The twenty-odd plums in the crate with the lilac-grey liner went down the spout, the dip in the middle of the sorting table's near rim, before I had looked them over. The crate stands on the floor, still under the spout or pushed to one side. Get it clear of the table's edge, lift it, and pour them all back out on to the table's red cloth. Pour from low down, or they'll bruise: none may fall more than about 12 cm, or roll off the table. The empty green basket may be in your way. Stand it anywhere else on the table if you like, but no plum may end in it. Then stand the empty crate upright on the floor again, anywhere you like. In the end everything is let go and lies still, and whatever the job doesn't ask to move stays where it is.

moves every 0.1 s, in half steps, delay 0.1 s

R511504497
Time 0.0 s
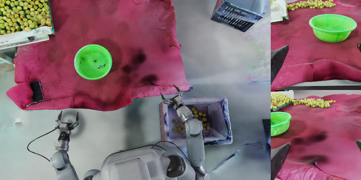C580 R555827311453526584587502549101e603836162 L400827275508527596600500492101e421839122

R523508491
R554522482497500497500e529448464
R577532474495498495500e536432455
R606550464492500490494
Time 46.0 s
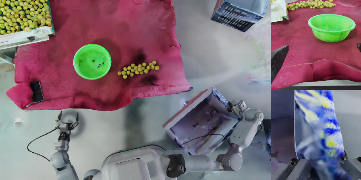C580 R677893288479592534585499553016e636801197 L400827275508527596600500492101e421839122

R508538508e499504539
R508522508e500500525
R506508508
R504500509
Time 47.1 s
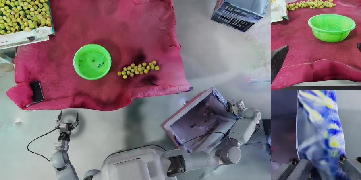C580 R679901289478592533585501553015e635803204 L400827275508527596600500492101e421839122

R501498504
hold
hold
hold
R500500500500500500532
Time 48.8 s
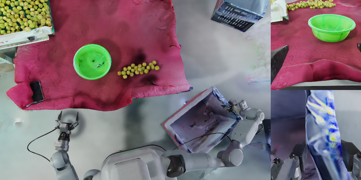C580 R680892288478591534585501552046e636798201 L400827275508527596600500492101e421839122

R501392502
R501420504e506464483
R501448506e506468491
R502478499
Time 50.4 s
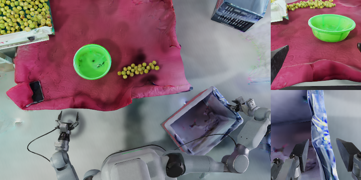C580 R680872288478591534585501553046e638790196 L400827275508527596600500492101e421839122

hold
hold
hold
hold
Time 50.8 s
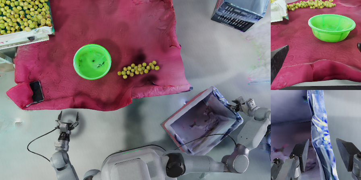C580 R680872288478591534585501553046e638790196 L400827275508527596600500492101e421839122

done
